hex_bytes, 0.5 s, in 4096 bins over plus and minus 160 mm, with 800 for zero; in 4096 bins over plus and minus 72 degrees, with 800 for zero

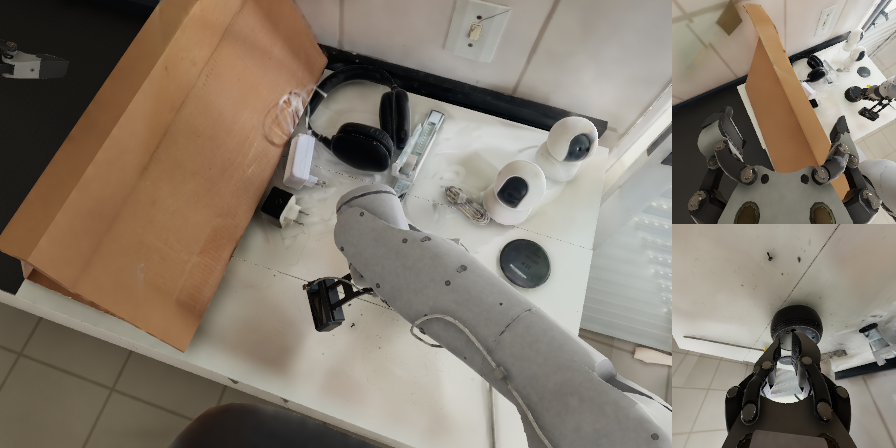R 94 828 250, 20 98 3, -25 2 97, 14. L -322 472 430, 59 56 58, 71 -1 -71, 121. Camera 904, 0 92 40, 100 0 0

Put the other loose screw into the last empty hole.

9F47A67BC81B9FD64FE48800800800800800800000
